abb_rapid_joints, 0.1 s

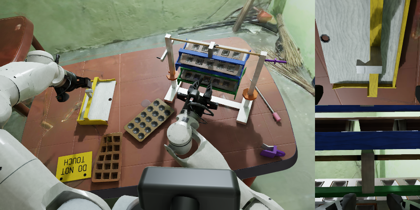R joints 106 89 -137 -93 12 12 -68, 528 -46 193, 94 -33 -1, -33 -94 -1, 29. L joints -44 -46 87 -71 49 -33 11, 538 464 174, 42 2 -91, -3 100 0, 82. Camera -4 -11 851, 54 17 -82, 9 -99 -14
T_ROB_R: MoveAbsJ [106.1,88.8,-136.8,-92.8,12.0,12.3,-68.4], vmax, fine, tool0;
T_ROB_R: g_MoveTo 29.1;
T_ROB_L: MoveAbsJ [-43.5,-45.8,86.8,-71.5,48.6,-33.0,11.2], vmax, fine, tool0;
T_ROB_L: g_MoveTo 82.0;

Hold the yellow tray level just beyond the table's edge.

T_ROB_R: g_MoveTo 29.6;
T_ROB_L: MoveAbsJ [-42.2,-46.1,86.3,-70.6,48.3,-32.7,11.3], vmax, fine, tool0;
T_ROB_L: g_MoveTo 60.1;
